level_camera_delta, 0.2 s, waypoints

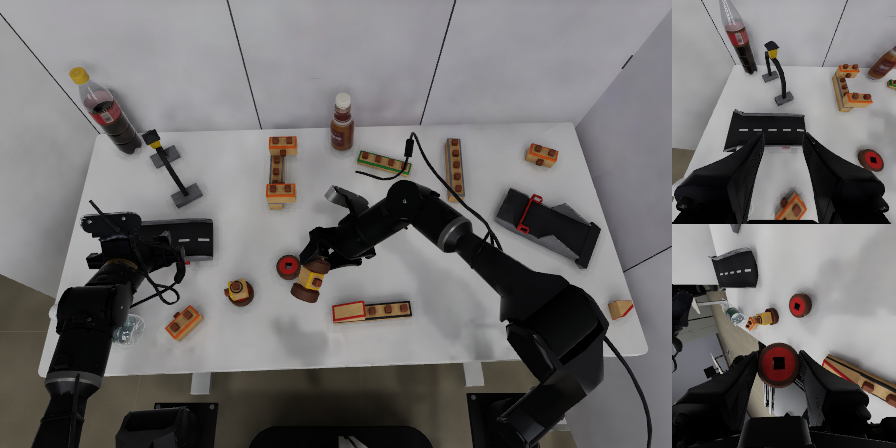R -34 714 267, -69 70 -18, 70 71 6, 51. L -324 669 291, -9 68 73, 99 2 10, 47. Camera 852, 0 90 43, 100 0 0

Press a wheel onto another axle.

R508511511483520498489 L500500499499499499501
